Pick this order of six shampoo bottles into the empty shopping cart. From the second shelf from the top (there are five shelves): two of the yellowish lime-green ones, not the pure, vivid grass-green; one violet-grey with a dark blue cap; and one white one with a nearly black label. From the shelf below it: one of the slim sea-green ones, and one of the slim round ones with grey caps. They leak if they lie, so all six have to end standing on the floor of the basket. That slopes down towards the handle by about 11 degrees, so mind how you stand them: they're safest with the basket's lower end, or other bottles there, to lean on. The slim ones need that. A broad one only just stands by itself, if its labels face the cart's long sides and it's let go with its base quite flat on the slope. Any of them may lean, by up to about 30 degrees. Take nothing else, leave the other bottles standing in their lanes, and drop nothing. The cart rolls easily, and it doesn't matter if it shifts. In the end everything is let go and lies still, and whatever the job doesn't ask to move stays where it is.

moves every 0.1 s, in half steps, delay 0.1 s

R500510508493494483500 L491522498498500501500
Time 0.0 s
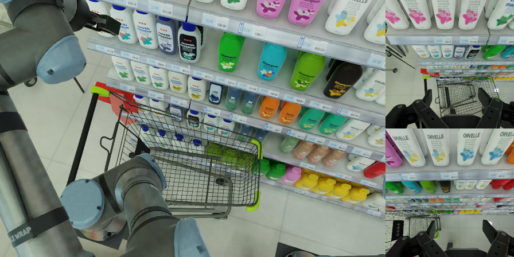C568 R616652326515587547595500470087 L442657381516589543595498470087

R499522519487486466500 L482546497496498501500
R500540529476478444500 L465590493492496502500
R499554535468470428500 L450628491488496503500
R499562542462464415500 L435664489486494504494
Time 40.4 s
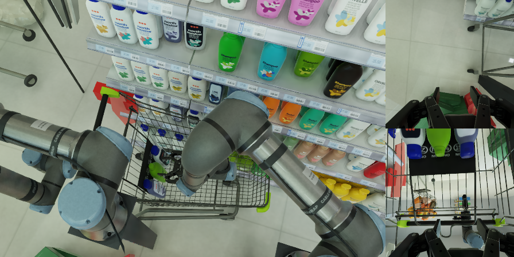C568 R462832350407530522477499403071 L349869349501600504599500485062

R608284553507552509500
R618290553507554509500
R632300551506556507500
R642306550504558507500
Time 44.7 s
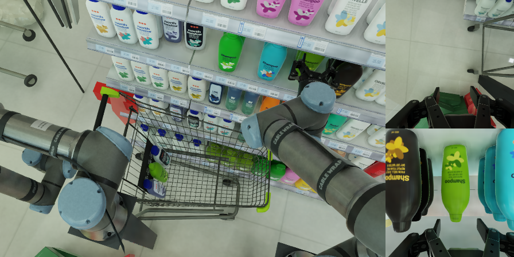C568 R594710400530516594405500531071 L349869349501600504599500485062

R539506603510500497500
R532506585508500498500
R522504558506500498460
R514502536504500499460
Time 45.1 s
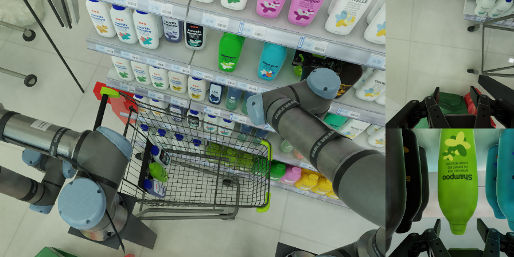C568 R598710412531512595405500531071 L349869349501600504599500485062

R508502521502500499460
R503500510
R501500504500500500460
R501500502500500500460
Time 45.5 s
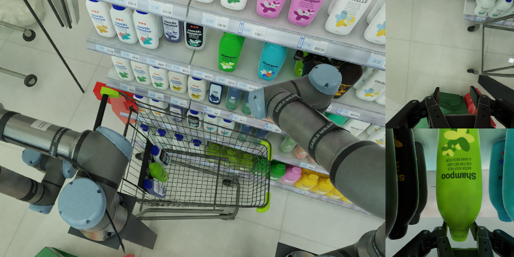C568 R599710414531511595405500531044 L349869349501600504599500485062

R501500502500500500460
R500500500500500500460
hold
hold
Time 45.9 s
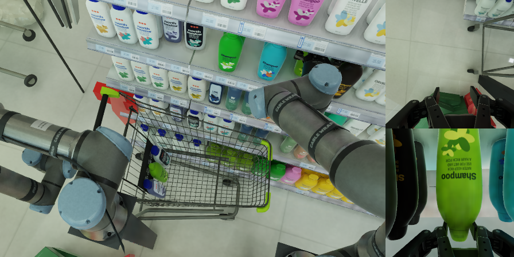C568 R599710414531511595405500531043 L349869349501600504599500485062

hold
R500494500
R500486500
R494482479
R487478460
R475480424
R464488392
R454492355
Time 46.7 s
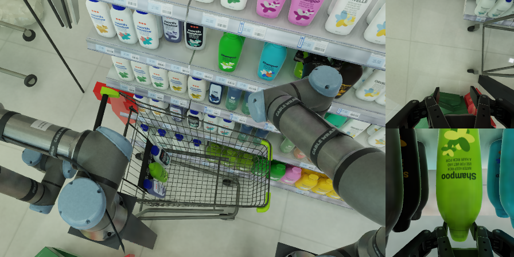C568 R597708409531511595405501531043 L349869349501600504599500485062

R444494327
R439498322
R438504326502498501490
R428522358502490501490
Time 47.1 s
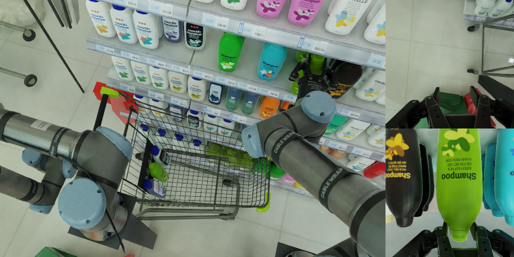C568 R590708389530511595405501531043 L349869349501600504599500485062

R418540390502482501490
R393570434501468502490
R374596470500456500490
R351620495500444500490
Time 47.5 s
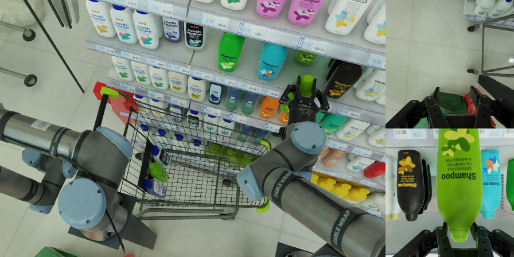C568 R577715377519511598402500519043 L349869349501600504599500485062

R335638510500436500490
R325648511500432500490
R318654510500430500490
R316656503500428500490
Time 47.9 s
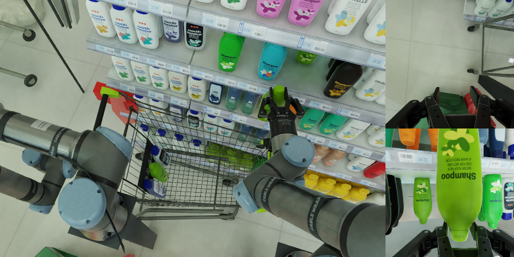C568 R556733378492511599400500491043 L349869349501600504599500485062

R316658494500426500490
R318660486500426500490
R318660479501426502490
R322664470501426502490
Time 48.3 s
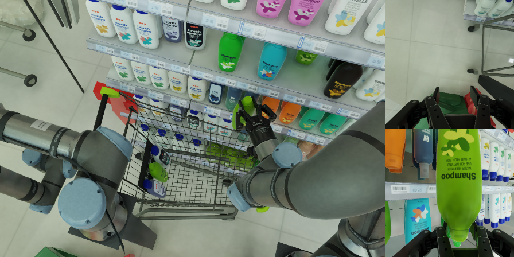C568 R534752378462511592408500461043 L349869349501600504599500485062

R324666463501424502490
R331670457502426499490
R337674451502426499490
R347682449502428499490
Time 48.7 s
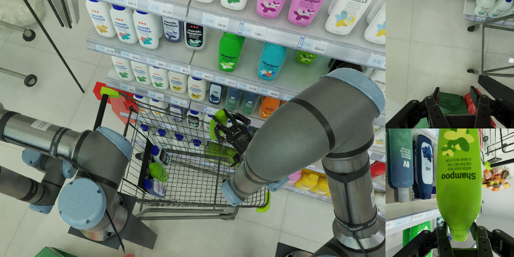C568 R515770374438511578422500438043 L349869349501600504599500485062

R354688445500430500490
R365694446500432500490
R375700445500434500490
R386708448500438500490
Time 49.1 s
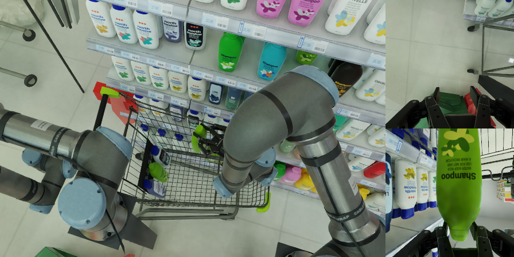C568 R497793368418511556443500418043 L349869349501600504599500485062

R397712449500442500490
R409720456499448498490
R419724460499452498490
R429724470499456498490
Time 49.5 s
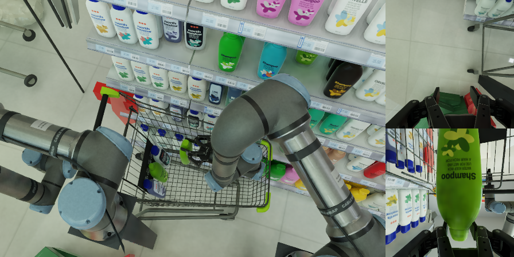C568 R485819362407512536464500407043 L349869349501600504599500485062

R437722476499462498490
R450704483499468498490
R459686488499474498490
R469650494499482498490
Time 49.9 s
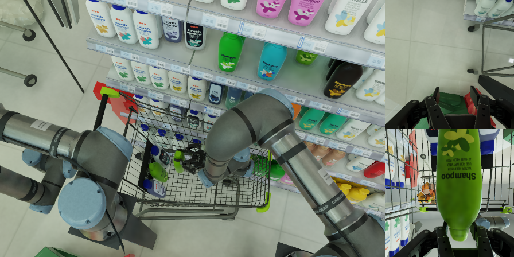C568 R477844360403513521479500402043 L349869349501600504599500485062

R478620496499486498490
R487580497499492498490
R491550498
R496526499
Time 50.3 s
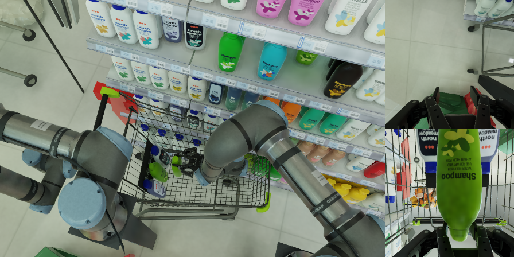C568 R475858360402513516484500401043 L349869349501600504599500485062

R498514499
R499506498
hold
hold
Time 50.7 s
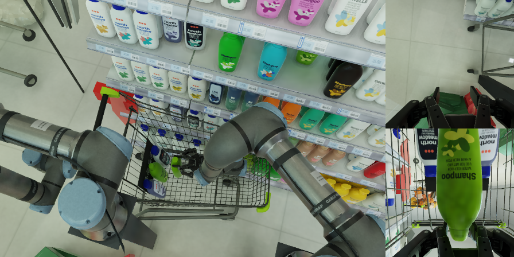C568 R474860359402514515485500401043 L349869349501600504599500485062

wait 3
R490520492500496500490
R480540487
R462574473499490498490
R448602462499488496490
R437624453498486494490
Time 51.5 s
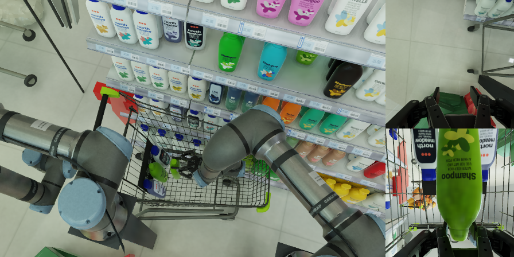C568 R471865357402514512487500401043 L349869349501600504599500485062

R429640447498484492490
R431636453497486490490
R433628460497488490490
R441604475497492490490
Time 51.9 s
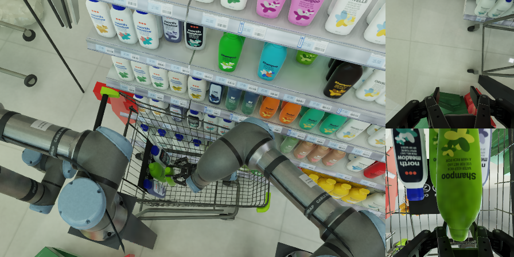C568 R462884351402518505494499400043 L349869349501600504599500485062

R451584487499494490490
R465556495500498492524
R479534498501498496524
R487518499499500498524
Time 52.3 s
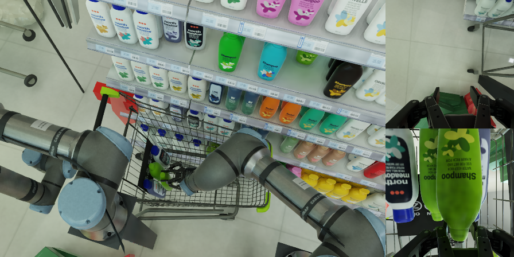C568 R457891350402521504496499400043 L349869349501600504599500485062

R494510500500500500524
R498504501500500500522
R500504500500500500506
hold
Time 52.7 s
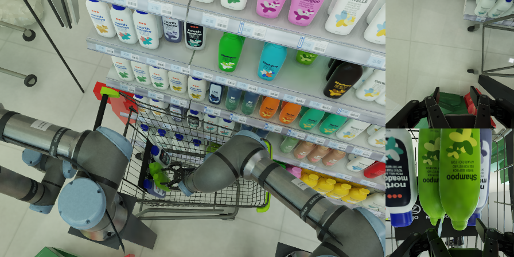C568 R457892350402521504496499400067 L349869349501600504599500485062

hold
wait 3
R522484498
R542468495
R561430494499502498500
